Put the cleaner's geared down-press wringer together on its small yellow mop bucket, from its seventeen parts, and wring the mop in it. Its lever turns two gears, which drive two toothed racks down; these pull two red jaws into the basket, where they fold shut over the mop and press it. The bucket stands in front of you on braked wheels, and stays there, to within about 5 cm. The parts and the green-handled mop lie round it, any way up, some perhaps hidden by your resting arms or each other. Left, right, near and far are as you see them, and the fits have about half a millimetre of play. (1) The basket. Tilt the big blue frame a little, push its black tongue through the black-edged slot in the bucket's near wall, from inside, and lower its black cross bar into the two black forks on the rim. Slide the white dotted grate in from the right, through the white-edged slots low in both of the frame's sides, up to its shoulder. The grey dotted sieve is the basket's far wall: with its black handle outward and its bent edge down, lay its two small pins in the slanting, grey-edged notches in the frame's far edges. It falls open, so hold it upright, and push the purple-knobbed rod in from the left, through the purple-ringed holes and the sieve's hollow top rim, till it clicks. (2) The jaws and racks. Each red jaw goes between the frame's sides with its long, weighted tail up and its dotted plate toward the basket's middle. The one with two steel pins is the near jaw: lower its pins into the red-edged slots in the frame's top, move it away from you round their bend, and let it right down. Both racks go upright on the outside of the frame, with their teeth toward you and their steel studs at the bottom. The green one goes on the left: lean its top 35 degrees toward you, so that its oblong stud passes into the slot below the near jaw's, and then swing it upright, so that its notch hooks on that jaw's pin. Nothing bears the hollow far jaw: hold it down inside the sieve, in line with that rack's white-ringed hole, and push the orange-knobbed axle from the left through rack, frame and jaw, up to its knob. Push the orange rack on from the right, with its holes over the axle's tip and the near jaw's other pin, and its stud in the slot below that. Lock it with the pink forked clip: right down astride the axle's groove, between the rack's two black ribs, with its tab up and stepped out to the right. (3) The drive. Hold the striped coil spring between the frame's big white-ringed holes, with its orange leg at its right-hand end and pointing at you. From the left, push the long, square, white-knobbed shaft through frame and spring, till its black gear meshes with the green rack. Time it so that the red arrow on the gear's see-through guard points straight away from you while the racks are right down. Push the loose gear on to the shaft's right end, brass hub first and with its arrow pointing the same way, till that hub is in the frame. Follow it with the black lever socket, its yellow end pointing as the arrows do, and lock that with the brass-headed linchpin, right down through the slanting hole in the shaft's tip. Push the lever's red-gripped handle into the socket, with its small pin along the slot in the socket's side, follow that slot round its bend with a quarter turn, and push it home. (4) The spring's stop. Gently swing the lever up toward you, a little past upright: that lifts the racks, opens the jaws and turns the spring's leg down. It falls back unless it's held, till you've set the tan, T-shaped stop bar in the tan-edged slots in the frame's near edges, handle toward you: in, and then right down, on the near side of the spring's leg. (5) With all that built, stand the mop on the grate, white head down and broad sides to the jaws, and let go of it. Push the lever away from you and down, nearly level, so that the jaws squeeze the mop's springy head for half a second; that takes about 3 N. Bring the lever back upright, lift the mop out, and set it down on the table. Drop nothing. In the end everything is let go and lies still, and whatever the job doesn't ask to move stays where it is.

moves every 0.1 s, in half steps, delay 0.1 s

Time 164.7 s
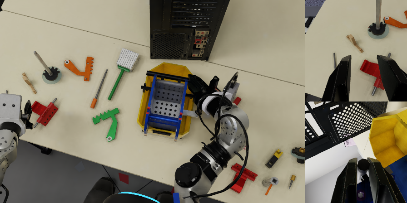C570 R522695337450537578491587452012e523686269 L410703323492556583598519497033e408676242

L463530473492490488500
L460538468492488488500
L446548457489486484500
L463534471493490490500
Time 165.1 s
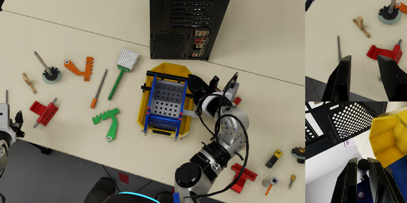C570 R522695337450537578491587452012e523686269 L403709317491561579599511504033e409677237

L465534471493490490500
L464540469493490490500
L462542467492488488500
L467538470493490490500
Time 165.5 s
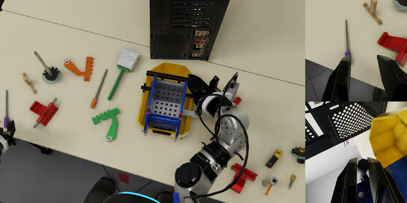C570 R522695337450537578491587452012e523686269 L396715312490564576599504510033e410679235

L478526479494494493500
L486526487495496497500
L490526493
L493526496
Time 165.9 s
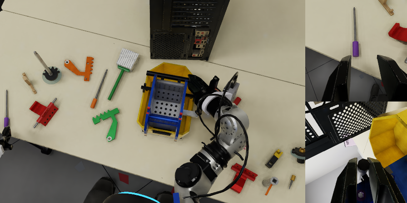C570 R522695337451537578491587452012e523686269 L393720310489566574599501514033e410680234

L493524496497498497500
L495524495
L494522493
L495522495
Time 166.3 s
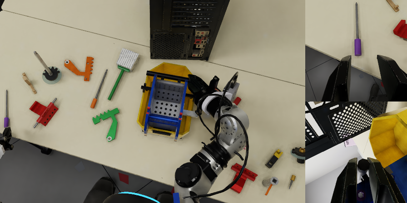C570 R522695337451537578491587452012e523686269 L392723310489567574599500515033e410681235

L495520495
L496514495
L498508494
L500506494
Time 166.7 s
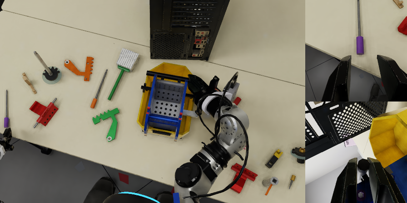C570 R522695337451537578491587452012e523686269 L391725310489567574599500515033e411682236

L500504494
L501502496
hold
hold
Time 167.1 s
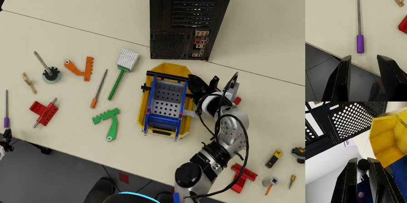C570 R522695337451537578491587452012e523686269 L391726310489567573599500515033e411682236

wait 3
L498512513499498498500
L494522523
L488528524
L485522515
